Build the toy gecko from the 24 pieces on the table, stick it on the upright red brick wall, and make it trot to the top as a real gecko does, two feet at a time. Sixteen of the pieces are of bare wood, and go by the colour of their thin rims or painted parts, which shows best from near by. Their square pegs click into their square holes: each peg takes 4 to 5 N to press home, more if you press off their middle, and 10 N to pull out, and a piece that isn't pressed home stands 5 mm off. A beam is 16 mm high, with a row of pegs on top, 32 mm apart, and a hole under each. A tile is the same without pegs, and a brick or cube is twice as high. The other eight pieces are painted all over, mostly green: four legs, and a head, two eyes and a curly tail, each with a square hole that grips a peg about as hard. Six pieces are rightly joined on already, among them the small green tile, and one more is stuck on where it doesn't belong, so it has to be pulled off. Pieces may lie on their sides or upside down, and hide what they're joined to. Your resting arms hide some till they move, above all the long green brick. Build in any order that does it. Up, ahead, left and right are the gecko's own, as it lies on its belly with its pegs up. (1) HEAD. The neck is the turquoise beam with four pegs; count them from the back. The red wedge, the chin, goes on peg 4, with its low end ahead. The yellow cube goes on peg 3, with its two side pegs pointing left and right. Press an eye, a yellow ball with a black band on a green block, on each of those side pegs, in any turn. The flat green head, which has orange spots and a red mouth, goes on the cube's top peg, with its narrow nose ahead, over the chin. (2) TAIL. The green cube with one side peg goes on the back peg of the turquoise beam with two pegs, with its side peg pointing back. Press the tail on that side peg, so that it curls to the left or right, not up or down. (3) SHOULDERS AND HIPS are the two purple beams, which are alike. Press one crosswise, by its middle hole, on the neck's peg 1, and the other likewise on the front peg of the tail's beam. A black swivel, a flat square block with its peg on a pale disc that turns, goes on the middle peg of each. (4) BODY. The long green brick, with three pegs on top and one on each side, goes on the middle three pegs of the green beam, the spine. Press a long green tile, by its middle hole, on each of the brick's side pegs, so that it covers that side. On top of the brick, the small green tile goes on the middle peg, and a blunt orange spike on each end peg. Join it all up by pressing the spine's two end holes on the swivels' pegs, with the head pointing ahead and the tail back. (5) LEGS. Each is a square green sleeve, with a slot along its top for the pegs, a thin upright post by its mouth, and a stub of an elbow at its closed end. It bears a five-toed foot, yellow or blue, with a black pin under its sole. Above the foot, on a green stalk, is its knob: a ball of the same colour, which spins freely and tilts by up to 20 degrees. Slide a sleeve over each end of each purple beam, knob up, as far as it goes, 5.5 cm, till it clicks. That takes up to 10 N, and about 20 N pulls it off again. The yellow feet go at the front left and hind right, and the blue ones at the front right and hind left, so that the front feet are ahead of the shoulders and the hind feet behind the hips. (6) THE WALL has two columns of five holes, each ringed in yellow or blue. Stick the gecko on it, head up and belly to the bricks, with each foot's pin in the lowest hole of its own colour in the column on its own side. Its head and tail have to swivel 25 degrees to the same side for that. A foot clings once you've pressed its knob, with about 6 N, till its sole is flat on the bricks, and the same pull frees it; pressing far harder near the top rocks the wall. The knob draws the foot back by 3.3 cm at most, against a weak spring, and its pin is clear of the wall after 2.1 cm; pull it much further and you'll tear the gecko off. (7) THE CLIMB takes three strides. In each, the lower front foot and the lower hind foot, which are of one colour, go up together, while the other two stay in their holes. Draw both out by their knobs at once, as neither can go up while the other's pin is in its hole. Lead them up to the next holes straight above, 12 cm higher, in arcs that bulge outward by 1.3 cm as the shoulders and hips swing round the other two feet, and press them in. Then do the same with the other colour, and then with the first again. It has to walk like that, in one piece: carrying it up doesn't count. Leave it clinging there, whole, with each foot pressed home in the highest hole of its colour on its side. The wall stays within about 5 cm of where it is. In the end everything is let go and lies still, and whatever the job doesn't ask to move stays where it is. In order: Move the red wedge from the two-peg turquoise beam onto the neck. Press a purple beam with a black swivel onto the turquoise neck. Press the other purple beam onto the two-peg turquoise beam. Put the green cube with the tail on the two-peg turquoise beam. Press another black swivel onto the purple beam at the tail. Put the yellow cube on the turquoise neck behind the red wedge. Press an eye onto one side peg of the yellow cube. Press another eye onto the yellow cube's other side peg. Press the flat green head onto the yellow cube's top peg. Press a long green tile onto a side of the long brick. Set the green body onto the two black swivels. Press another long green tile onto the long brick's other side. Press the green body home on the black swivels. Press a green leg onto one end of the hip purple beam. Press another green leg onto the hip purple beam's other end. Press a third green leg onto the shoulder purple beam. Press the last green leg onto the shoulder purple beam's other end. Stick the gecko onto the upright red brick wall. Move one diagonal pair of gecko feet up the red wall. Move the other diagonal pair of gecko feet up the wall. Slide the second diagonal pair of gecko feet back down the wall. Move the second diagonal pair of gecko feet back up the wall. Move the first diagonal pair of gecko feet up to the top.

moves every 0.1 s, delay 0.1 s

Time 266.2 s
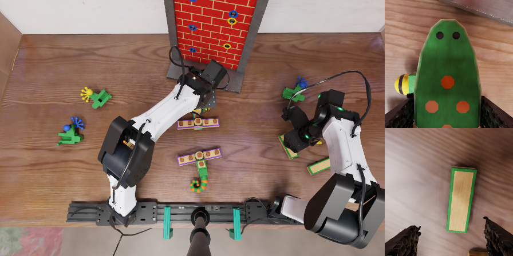C570 R585700310495600505590502544054 L506696348504593536600494505049

R509502506496510495500 L489513494498499506490
R506502507500506497500 L488513495498498506490
R503503506501504498500 L488513495498498506490
R502505506501503499500 L488513495498498506490
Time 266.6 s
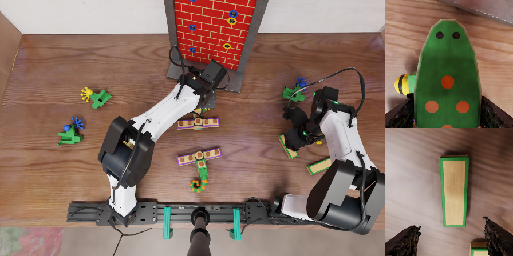C570 R587702310499600499593501537054 L506696348504593536600494505049

R500507504 L488513495498498506490
R499509502 L488513495498498506490
R498509500 L490512495498499505490
R498506498 L493509496499499504490
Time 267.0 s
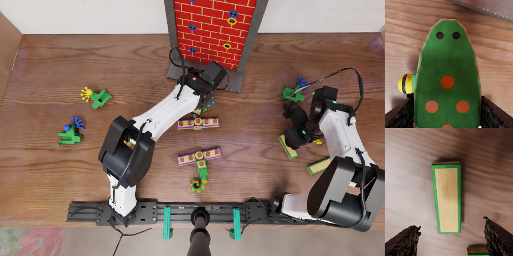C570 R588704312500600501593500536054 L504698347501594535600497505049

R498504498 L496504498
R498503499 L497502498
R498503499 L497502499
R498502500 L498502498
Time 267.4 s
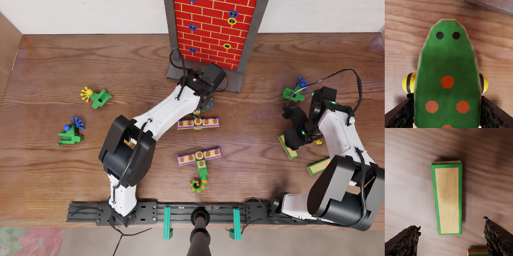C570 R588705312500600500593500536054 L503699347499594535600499506049

R498502499 L498502498
R498502500 L498502499
R498502500 L498502499
R498502500 L499501499
R498502500 L499501499
R498502500 L499501499
R498502500 L499501499
R498502500 L498501499
R499501499 L499501499
